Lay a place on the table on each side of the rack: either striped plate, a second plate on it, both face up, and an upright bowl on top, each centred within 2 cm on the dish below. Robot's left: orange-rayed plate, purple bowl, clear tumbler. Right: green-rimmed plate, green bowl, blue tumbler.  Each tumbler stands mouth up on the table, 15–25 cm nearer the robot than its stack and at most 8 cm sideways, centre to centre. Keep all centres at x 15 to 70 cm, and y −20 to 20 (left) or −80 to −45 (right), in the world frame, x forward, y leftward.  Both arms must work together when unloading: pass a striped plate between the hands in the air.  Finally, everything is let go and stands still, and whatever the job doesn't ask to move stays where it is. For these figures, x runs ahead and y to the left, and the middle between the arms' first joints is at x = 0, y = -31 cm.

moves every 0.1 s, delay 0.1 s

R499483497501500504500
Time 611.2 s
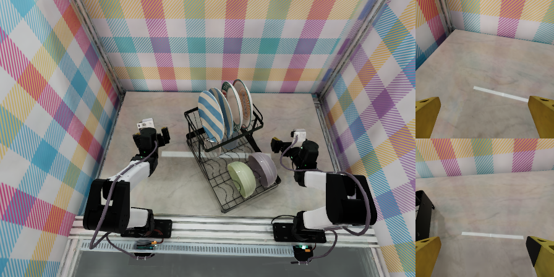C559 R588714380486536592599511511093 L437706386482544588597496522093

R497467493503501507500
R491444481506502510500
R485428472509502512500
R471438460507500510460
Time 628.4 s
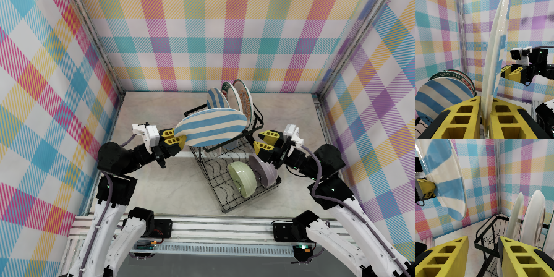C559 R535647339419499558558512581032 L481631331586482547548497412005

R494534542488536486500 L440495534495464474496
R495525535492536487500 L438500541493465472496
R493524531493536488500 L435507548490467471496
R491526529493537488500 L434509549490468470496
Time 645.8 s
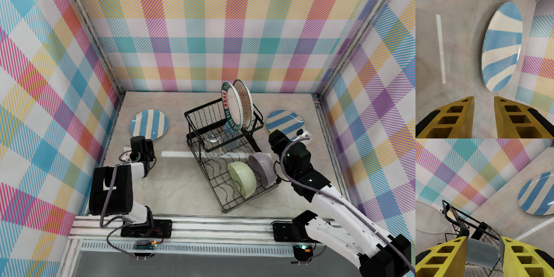C559 R562675360495528596578561487034 L429728380491561579493421561020

R460496469499494448500
R457494476502498448500
R454492482505501448500
R452492500507509449500
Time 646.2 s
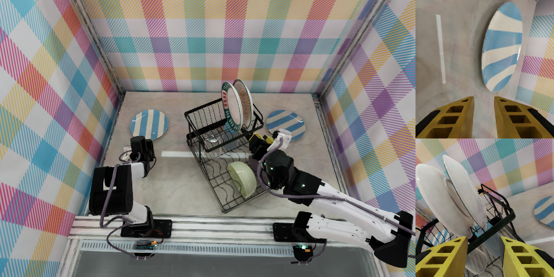C559 R543663352489521597592538503034 L429728380491561579493421561020

R450492515508514449500
R472500517505515460500
R491509510502512470500
R507516501499508477500
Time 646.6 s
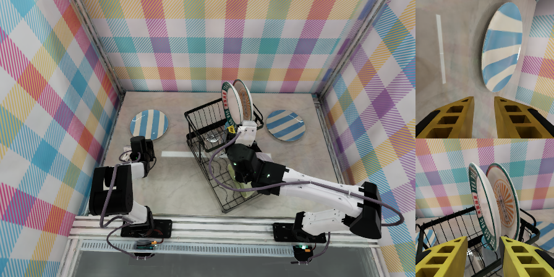C559 R526656356502514599600507497034 L429728380491561579493421561020

R507519500497506481500
R504521500496504482500
R503521500496503483500
R502522500496503483500
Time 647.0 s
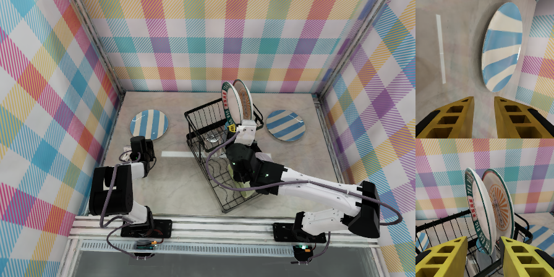C559 R527655356504513599600505495034 L429728380491561579493421561020

R502522500496503483500
R502523500496503484500
R502523500495503483500
R502524499495503483500
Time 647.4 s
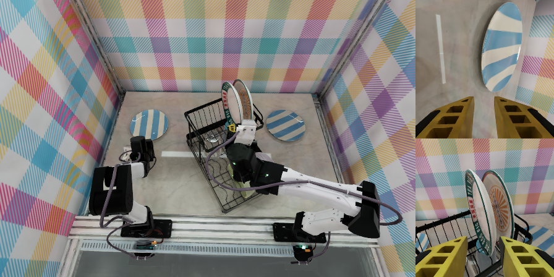C559 R527654356504512599600505495034 L429728380491561579493421560020

R502524499495503483500
R502524499495503483500
R502524499495503483500
R502524499495503483500
R502524499495503483500
R501524500495502483500
R501523500495501484500
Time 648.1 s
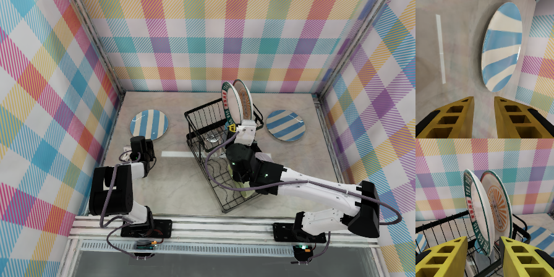C559 R528655356507512599600502493034 L429728380491561579493421560020

R502519499495501487500
R503516499496500489500
R502515499496500489500
R502514499496500490500
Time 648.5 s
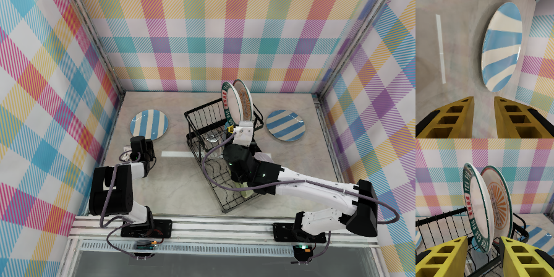C559 R528656356508513599600499492034 L429728380491561579493421560020

R502514499496500490500
R502514499496500490500
R502514499496500490500
R502514499496500490500
R507525507495503487500
R512535515493506484500
R512533520494508485500
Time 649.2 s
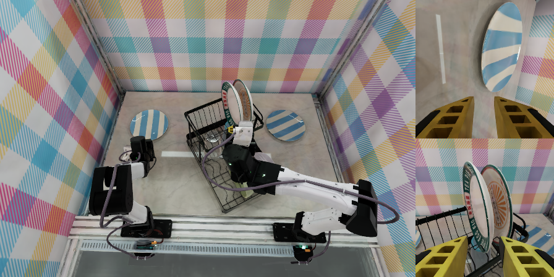C559 R528658357509514599600497491034 L429728380491561579493421560020

R511527521494508486500
R509521518495507488500
R508515517495506490500
R509514516495506491500
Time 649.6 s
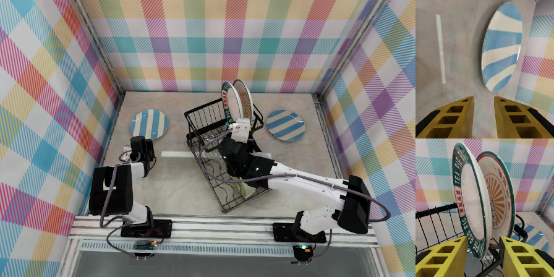C559 R530662363517515597598492484034 L429728380491561579493421560020

R509514516495506491500
R509517515495505490489
R509518514495505490489
R509516509495504491484
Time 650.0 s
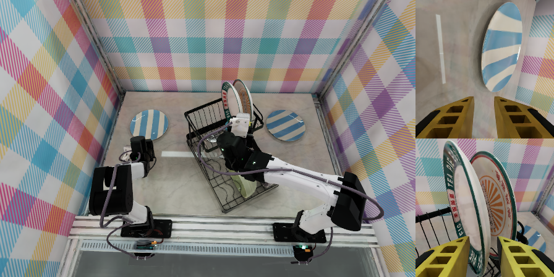C559 R531663368522516596597490479024 L429728380491561579493421560020

R509513505495503492490
R508510502496502493482
R507511502495502492487
R507512501495501491493
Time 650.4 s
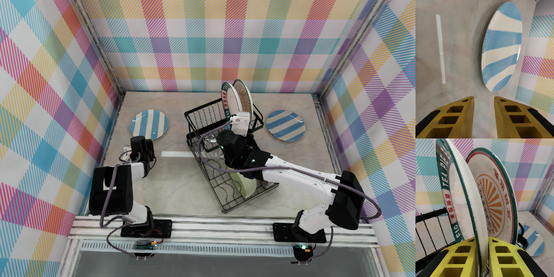C559 R532663369523516596597491478008 L429728380491561579493421560020

R508512501495502491493
R508513501495502491493
R508512501495502491493 L508488499500504506500
R508512501495502491493 L517476498501508512500
R509494501499503496493 L531455492503514520500
R511476501503504501493 L538439487504517526500
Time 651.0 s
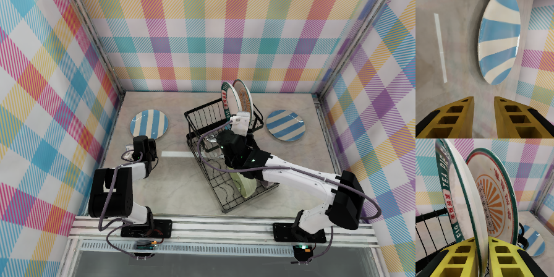C559 R532663369523516596597491479008 L436723380495558581503419558020

R512461499506504503493 L540434480505519530514
R514446497509504507493 L539436477504519532514
R513437495511504509493 L535439475504518532508
R514430492513504512493 L534439474505517532500
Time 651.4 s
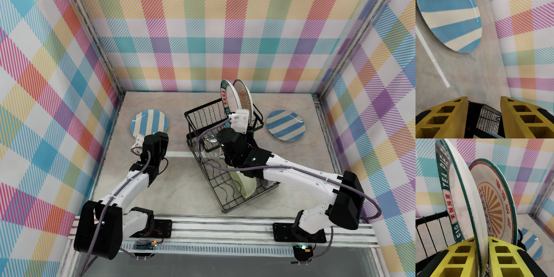C559 R531659369522515596597488480008 L452703375503547588532416544034

R516425491515503513493 L532436475507516531500
R517423489516503514493 L531434476509515530500
R515433491513498519493 L532434479510514529500
R513444494510493524493 L533435481511514529500
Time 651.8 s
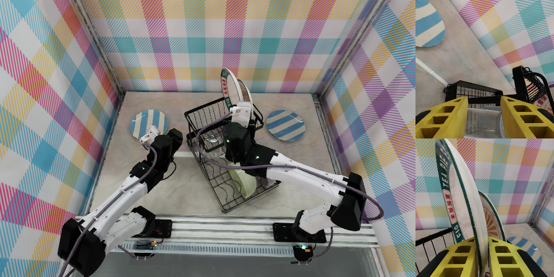C559 R531644369522506597597493479008 L470680366516537592562424520034

R514449493508487531493 L540440484512514529500
R514450492508481538493 L545446487512514530500
R522449490507480543493 L555456492512513530500
R529449488506480546493 L561461495513512529500
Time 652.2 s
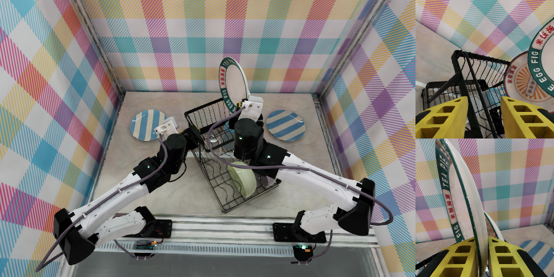C559 R533636367509505599598517490008 L490664360529529591579440494034

R545457486504483546493 L564470497514509528500
R557467485502486546493 L566474500515508527500
R568481486501492543493 L567480504517505525500
R571494486500497539493 L568484508517503524500
